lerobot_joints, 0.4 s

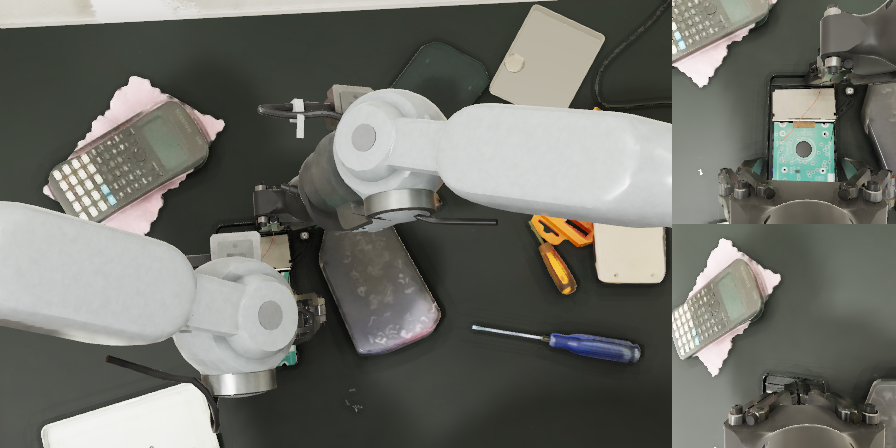R joints 10 64 -83 83 146 -18 28, 447 65 11, 7 44 -89, 9 -90 -44, 0. L joints 158 69 -75 -104 -150 -15 -51, 353 67 8, 25 1 -97, 5 -100 0, 89. Camera 115 -1 1092, 29 -2 -96, -5 -100 0
{"right_j1.pos": 10.0, "right_j2.pos": 64.4, "right_j3.pos": -82.7, "right_j4.pos": 82.5, "right_j5.pos": 145.6, "right_j6.pos": -17.6, "right_j7.pos": 28.2, "right_grip.pos": 0, "left_j1.pos": 158.2, "left_j2.pos": 68.9, "left_j3.pos": -74.7, "left_j4.pos": -104.5, "left_j5.pos": -149.6, "left_j6.pos": -15.0, "left_j7.pos": -51.2, "left_grip.pos": 100}

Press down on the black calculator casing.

{"right_j1.pos": 9.6, "right_j2.pos": 64.8, "right_j3.pos": -82.9, "right_j4.pos": 81.9, "right_j5.pos": 145.3, "right_j6.pos": -17.5, "right_j7.pos": 27.7, "right_grip.pos": 0, "left_j1.pos": 158.2, "left_j2.pos": 68.9, "left_j3.pos": -74.7, "left_j4.pos": -104.5, "left_j5.pos": -149.6, "left_j6.pos": -15.0, "left_j7.pos": -51.2, "left_grip.pos": 100}
